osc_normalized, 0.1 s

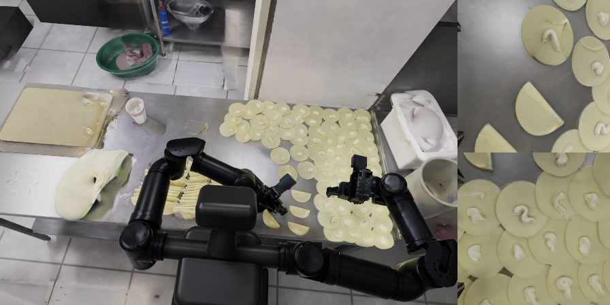R 282 -451 80, 10 -2 -99, -19 -98 0, 97. L 275 -204 10, 33 -37 -87, -75 -66 0, 98. Camera -118 -15 1148, 47 2 -88, 8 -100 2

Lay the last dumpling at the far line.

[0.000, 0.000, 0.000, 0.000, 0.000, 0.000, -0.83, 0.000, -0.002, 0.036, 0.000, 0.000, 0.000, -0.84]
